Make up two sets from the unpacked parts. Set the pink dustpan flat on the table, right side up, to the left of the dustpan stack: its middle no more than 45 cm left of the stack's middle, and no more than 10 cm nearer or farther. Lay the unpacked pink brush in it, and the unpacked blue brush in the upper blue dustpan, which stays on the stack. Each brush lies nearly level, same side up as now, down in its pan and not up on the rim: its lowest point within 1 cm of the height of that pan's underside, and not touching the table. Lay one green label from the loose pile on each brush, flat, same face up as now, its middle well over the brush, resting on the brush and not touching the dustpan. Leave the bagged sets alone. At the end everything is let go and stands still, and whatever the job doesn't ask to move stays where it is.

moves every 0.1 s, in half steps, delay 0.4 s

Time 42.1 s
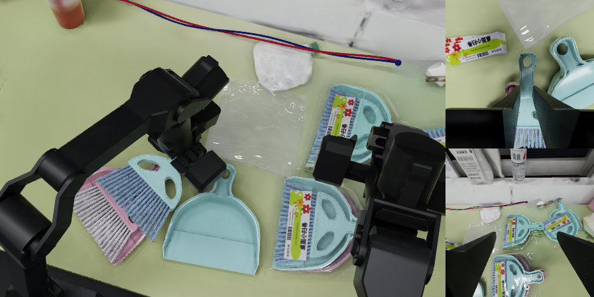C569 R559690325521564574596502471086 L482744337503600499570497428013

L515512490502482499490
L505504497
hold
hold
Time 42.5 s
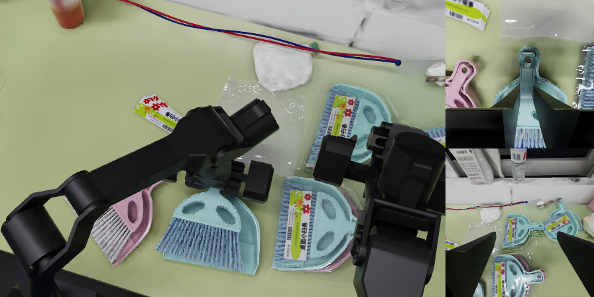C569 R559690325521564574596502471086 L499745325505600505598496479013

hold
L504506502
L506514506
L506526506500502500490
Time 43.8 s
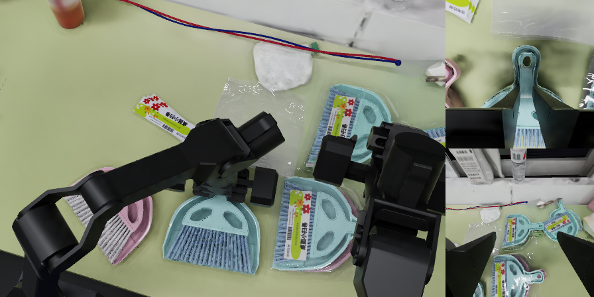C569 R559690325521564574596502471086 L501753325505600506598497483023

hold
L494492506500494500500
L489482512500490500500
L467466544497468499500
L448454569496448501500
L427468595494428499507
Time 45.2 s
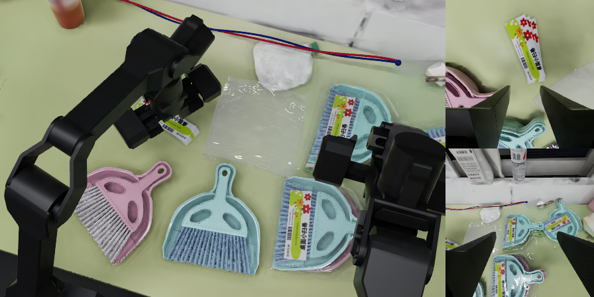C569 R559690325521564574596502471086 L475746358501600502577498563041

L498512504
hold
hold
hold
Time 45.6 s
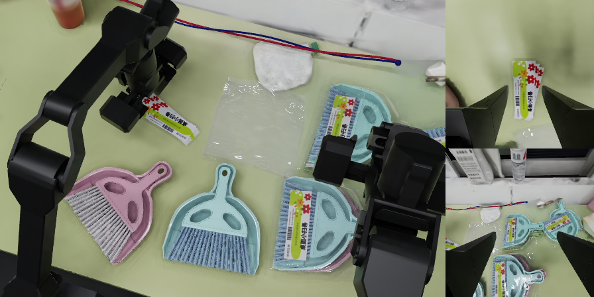C569 R559690325521564574596502471086 L466753370501600501554499584045

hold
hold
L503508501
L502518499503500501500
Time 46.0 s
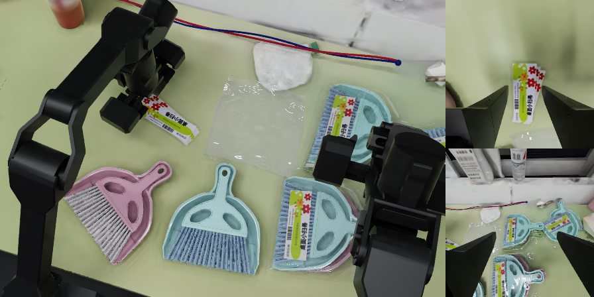C569 R559690325521564574596502471086 L465755370501600500552499585045

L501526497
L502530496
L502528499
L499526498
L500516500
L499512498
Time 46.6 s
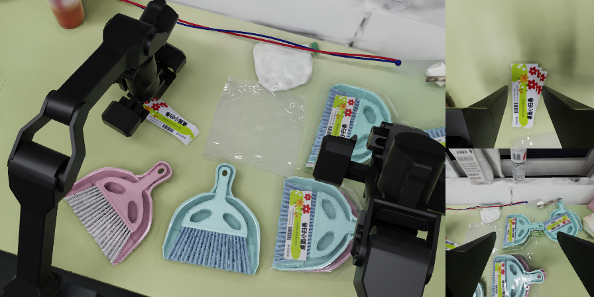C569 R559690325521564574596502471086 L466758370502600502553498585045

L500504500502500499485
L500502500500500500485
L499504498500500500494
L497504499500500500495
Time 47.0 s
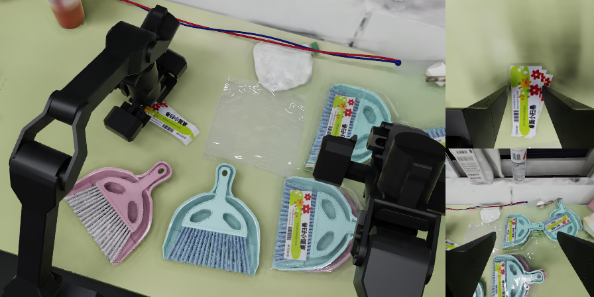C569 R559690325521564574596502471086 L466762369502600502553497585045

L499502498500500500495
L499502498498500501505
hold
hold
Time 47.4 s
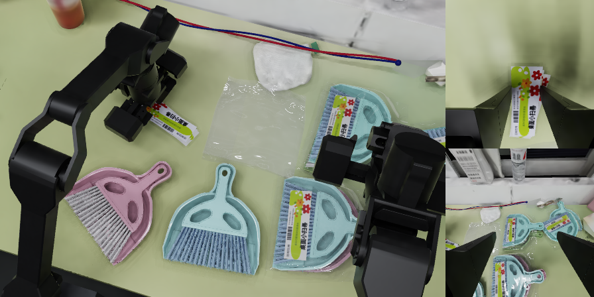C569 R559690325521564574596502471086 L466763370502600503553496585035

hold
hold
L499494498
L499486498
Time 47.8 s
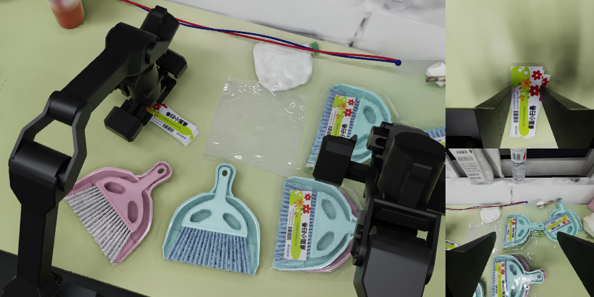C569 R559690325521564574596502471086 L466763370502600503553497585035

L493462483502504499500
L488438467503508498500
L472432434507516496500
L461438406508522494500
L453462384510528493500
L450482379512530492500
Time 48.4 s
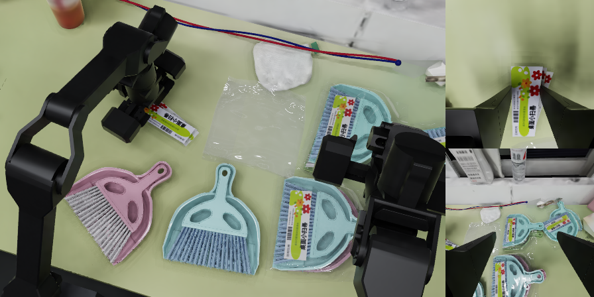C569 R559690325521564574596502471086 L465761368502600502553497585035

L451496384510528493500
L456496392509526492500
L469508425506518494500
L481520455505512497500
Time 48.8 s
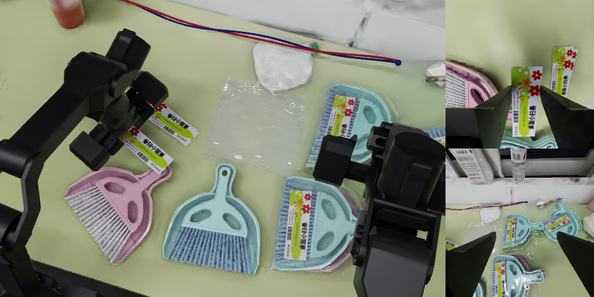C569 R559690325521564574596502471086 L457748348507600507566491574035

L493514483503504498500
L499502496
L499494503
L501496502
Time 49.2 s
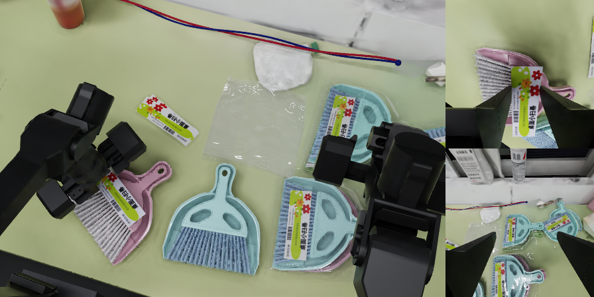C569 R559690325521564574596502471086 L450748329513599509576485563035

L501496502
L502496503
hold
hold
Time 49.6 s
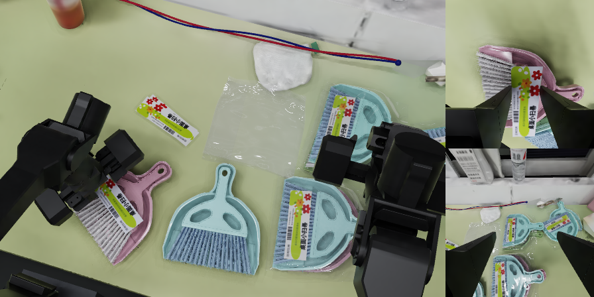C569 R559690325521564574596502471086 L449750327513599510577483562035

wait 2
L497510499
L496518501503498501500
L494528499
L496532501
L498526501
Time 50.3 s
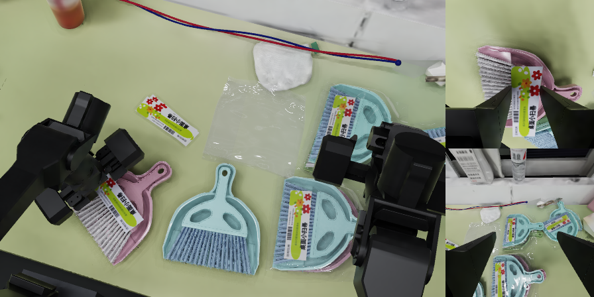C569 R559690325521564574596502471086 L449750327514599510577483562035

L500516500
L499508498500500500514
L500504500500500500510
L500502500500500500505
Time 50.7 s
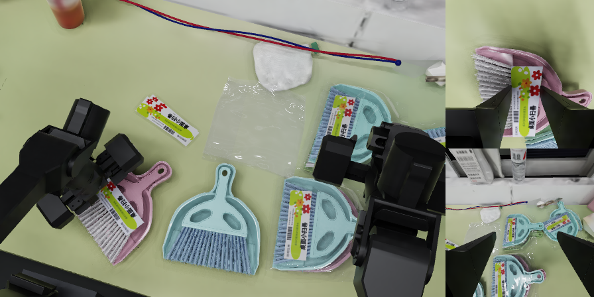C569 R559690325521564574596502471086 L448755327514598511576482562035

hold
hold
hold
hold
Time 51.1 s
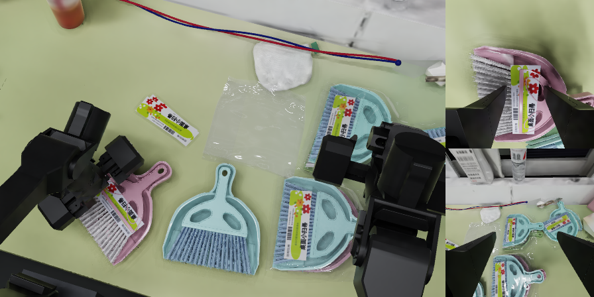C569 R559690325521564574596502471086 L448756327514598511576482562046

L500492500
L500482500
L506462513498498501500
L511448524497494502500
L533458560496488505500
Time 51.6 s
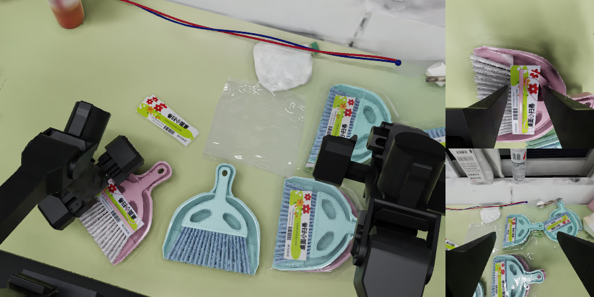C569 R559690325521564574596502471086 L448756327514598512576482562045

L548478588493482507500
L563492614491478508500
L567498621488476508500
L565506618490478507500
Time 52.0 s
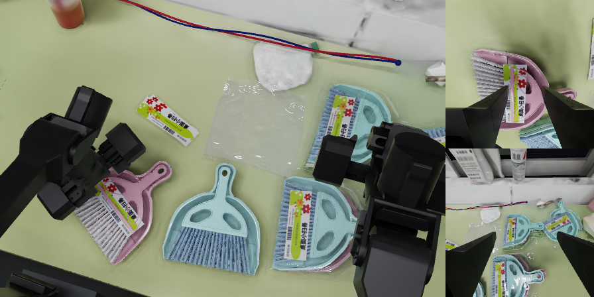C569 R559690325521564574596502471086 L451749331513599511575483564045

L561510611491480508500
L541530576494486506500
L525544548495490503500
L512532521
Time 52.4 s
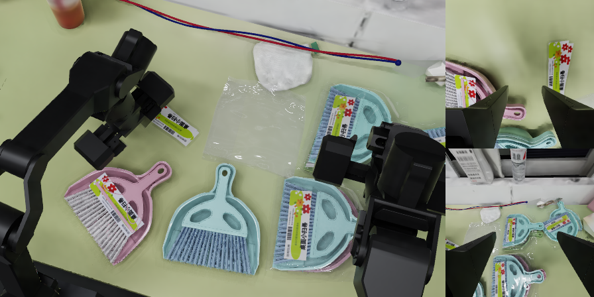C569 R559690325521564574596502471086 L462748354506600506565492575045

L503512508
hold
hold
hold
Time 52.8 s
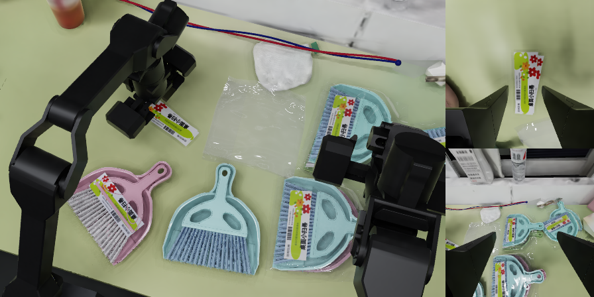C569 R559690325521564574596502471086 L470755367501600501559498581045

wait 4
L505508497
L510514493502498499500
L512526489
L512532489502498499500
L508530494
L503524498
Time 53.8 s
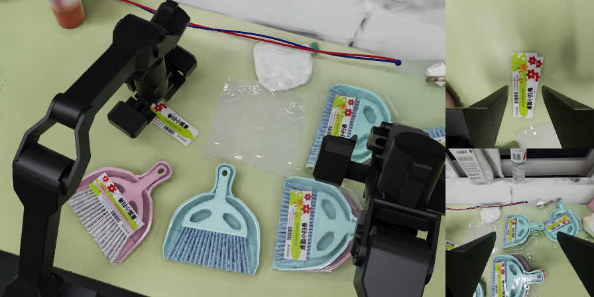C569 R559690325521564574596502471086 L470756367501600501558498581045

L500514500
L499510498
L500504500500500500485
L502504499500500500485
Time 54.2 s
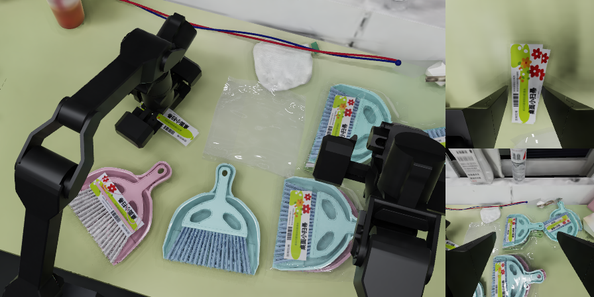C569 R559690325521564574596502471086 L472762366502600502557497582045

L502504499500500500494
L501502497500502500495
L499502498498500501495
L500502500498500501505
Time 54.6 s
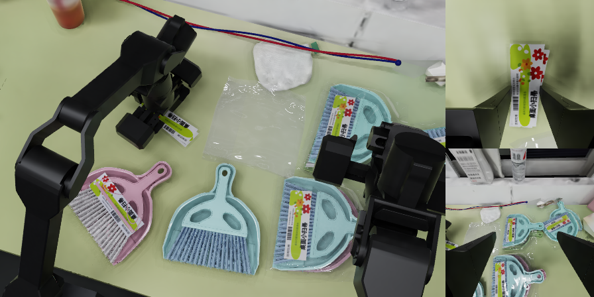C569 R559690325521564574596502471086 L472763366502600503557496582036

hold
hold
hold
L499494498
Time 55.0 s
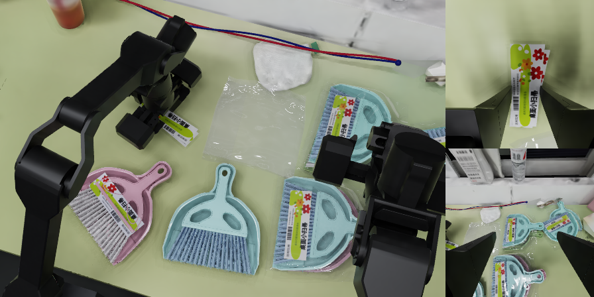C569 R559690325521564574596502471086 L472763366502600503557496582035

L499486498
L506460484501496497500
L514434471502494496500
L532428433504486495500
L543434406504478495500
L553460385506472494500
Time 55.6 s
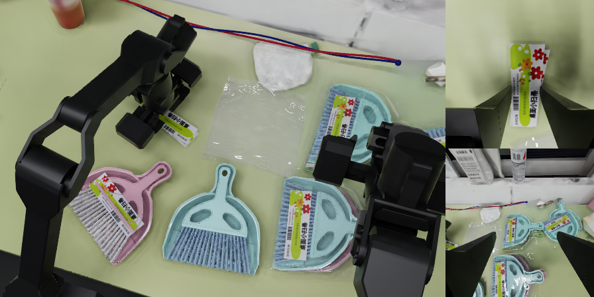C569 R559690325521564574596502471086 L472763366502600503557497582035

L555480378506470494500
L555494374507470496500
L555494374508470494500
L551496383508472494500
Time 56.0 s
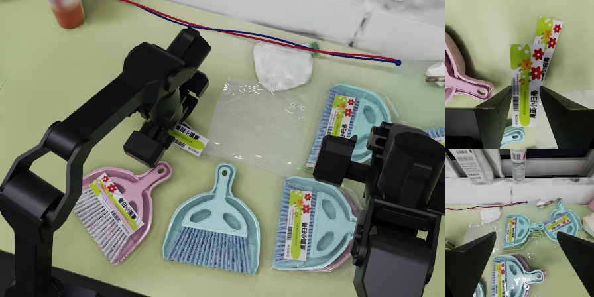C569 R559690325521564574596502471086 L479749351504600505547494588035

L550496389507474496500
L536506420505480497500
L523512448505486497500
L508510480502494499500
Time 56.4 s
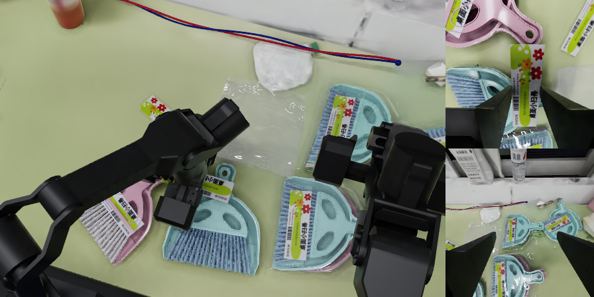C569 R559690325521564574596502471086 L489747326504599512528488595035

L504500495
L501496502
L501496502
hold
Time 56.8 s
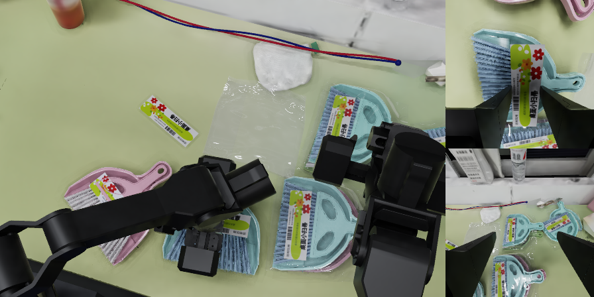C569 R559690325521564574596502471086 L495749312504599516517483597035

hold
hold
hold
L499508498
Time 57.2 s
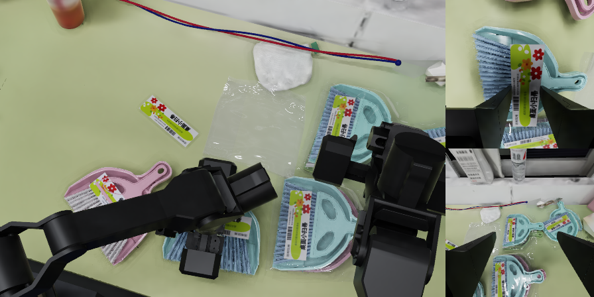C569 R559690325521564574596502471086 L496749312504599516516483597035

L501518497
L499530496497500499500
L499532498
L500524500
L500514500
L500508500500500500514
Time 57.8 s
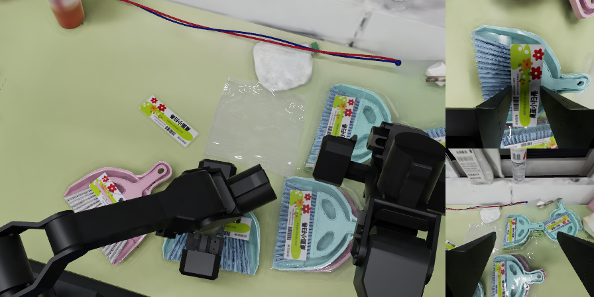C569 R559690325521564574596502471086 L496751311504599516516483597035

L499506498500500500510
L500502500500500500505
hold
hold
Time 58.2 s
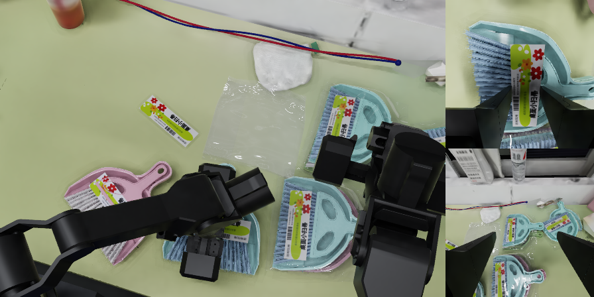C569 R559690325521564574596502471086 L495755311505599515516484597035

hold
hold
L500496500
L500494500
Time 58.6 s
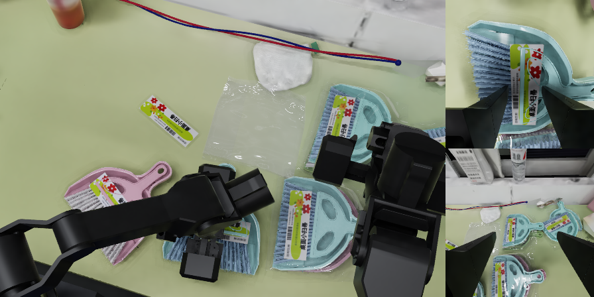C569 R559690325521564574596502471086 L495755311505599515516484597045

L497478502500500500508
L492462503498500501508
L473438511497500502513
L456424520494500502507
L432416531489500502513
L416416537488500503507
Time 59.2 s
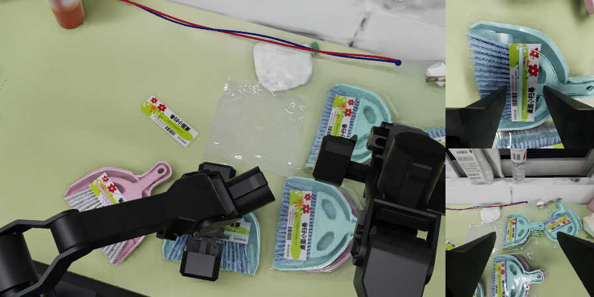C569 R559690325521564574596502471086 L496752311505599516516484597051

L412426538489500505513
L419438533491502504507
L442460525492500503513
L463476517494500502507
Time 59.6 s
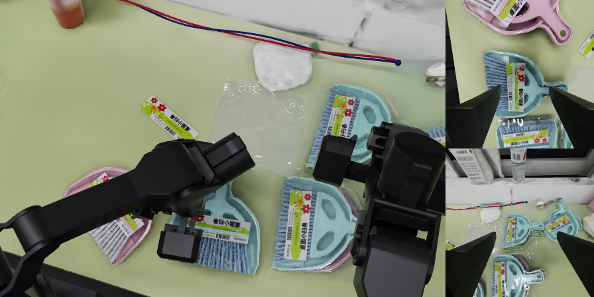C569 R559690325521564574596502471086 L485738316503599510516490598068

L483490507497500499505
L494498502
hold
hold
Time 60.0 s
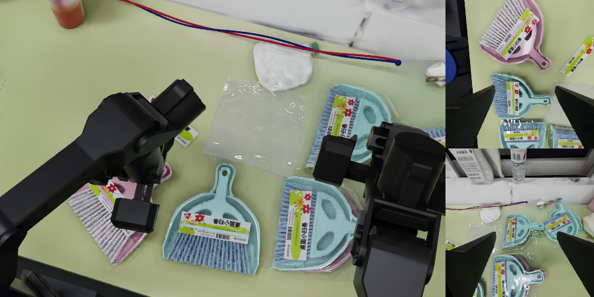C569 R559690325521564574596502471086 L471726322501600504516496599084

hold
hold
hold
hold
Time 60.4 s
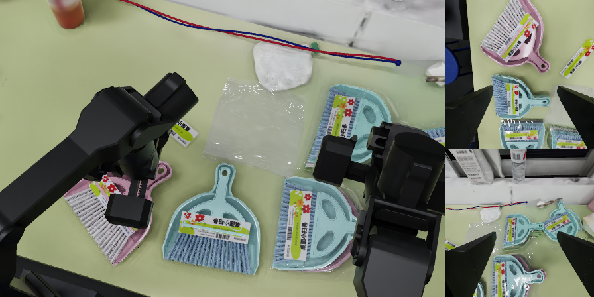C569 R559690325521564574596502471086 L470726323501600503517497599086

hold
hold
hold
hold
